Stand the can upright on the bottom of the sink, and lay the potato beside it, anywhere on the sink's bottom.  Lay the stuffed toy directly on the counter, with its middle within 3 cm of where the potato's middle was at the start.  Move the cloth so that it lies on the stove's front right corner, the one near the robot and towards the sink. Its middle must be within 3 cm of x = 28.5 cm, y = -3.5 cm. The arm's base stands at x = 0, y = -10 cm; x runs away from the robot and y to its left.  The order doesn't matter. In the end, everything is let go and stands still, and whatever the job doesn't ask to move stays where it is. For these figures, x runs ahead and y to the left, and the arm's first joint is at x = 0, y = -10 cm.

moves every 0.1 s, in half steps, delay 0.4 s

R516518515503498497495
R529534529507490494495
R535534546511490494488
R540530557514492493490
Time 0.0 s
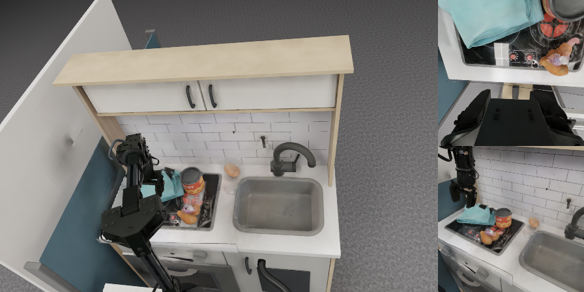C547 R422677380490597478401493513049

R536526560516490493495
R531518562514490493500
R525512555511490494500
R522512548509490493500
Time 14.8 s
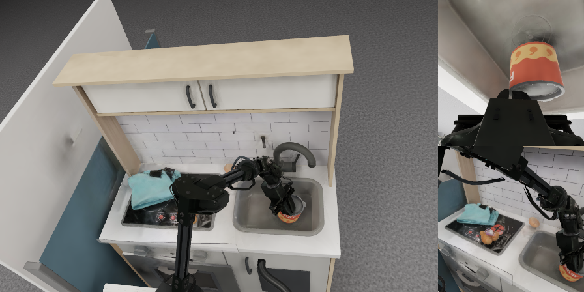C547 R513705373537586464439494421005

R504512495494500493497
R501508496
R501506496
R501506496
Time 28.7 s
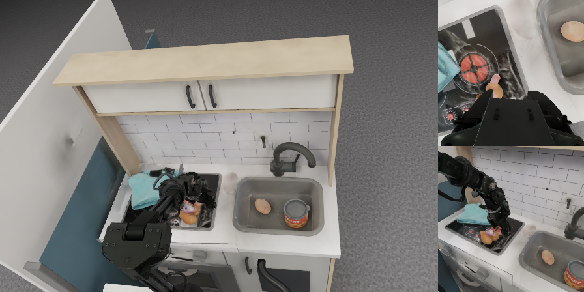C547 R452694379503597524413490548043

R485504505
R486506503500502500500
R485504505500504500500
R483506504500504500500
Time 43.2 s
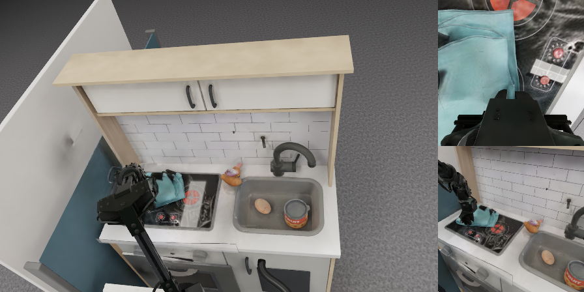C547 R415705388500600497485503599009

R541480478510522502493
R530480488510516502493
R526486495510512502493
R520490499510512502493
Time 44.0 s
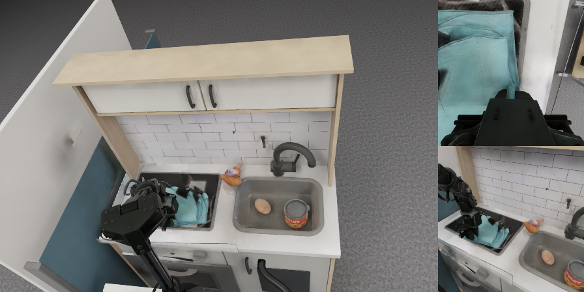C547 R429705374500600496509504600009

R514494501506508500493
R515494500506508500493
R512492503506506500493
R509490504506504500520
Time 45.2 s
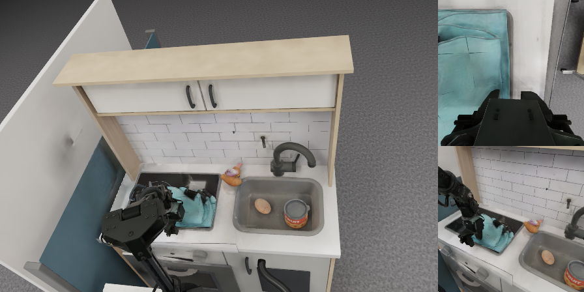C547 R433706372499600499516501599027

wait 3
R501482503
R500462504501498498500
R501444503
R499430504
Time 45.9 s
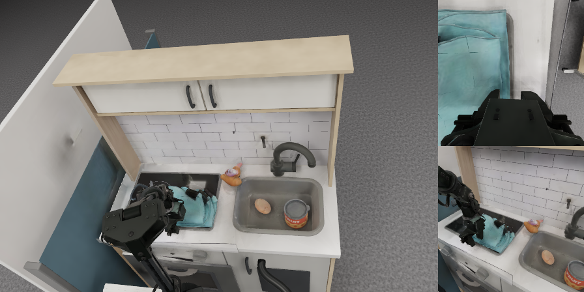C547 R433706372499600499518501598027

R499432504
R499436502
R500462500
R499484502
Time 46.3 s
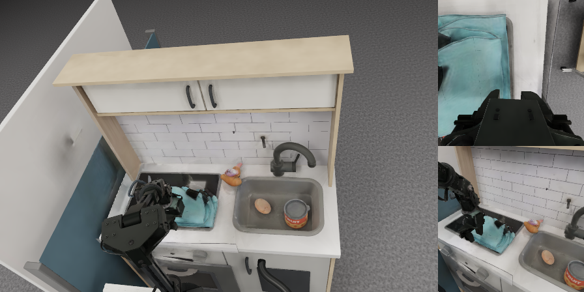C547 R433697372499600498518502598027

R500494500
R498496499
R498494499
R501496498
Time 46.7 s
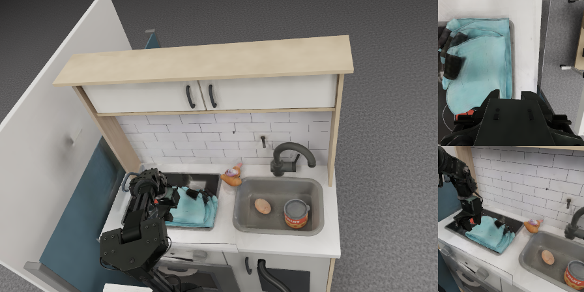C547 R433690373498600500518500598027

R500496500
hold
hold
hold
hold
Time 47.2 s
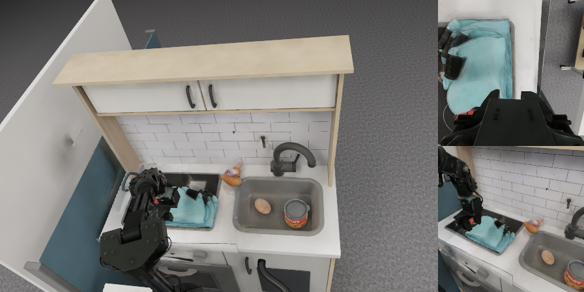C547 R434690373499600500518500598027

hold
hold
hold
hold
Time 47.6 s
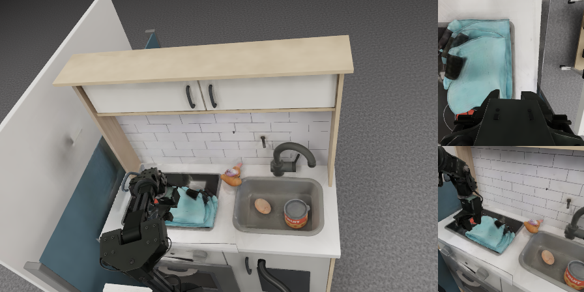C547 R434690373499600500518500598027

hold
hold
hold
hold
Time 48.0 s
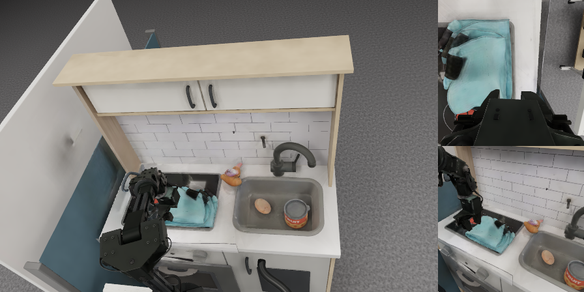C547 R434690373499600500518500598027

hold
hold
hold
hold
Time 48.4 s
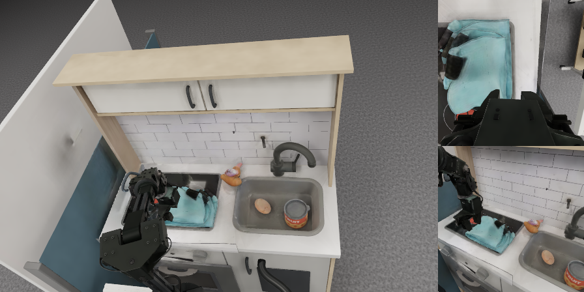C547 R434690373499600500518500598027

done
